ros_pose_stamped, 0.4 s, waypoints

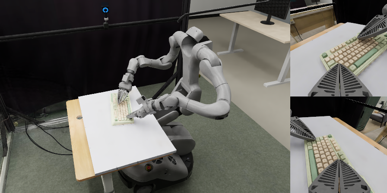R 513 -105 76, 55 57 -62, 79 -59 16, 0. L 489 58 62, 61 -52 -60, -71 -70 -11, 0. Camera 790 1256 1074, -28 -78 -56, -94 34 0
right_pose: {position: {x: 0.5132, y: -0.1054, z: 0.0762}, orientation: {x: -0.787, y: -0.435, z: -0.418, w: 0.130}}
right_gripper: {position: 0.0000}
left_pose: {position: {x: 0.4892, y: 0.0580, z: 0.0624}, orientation: {x: 0.815, y: -0.368, z: 0.429, w: 0.127}}
left_gripper: {position: 0.0000}

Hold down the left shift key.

right_pose: {position: {x: 0.5137, y: -0.1098, z: 0.0642}, orientation: {x: -0.790, y: -0.429, z: -0.422, w: 0.121}}
left_pose: {position: {x: 0.4864, y: 0.0590, z: 0.0580}, orientation: {x: 0.816, y: -0.368, z: 0.427, w: 0.126}}
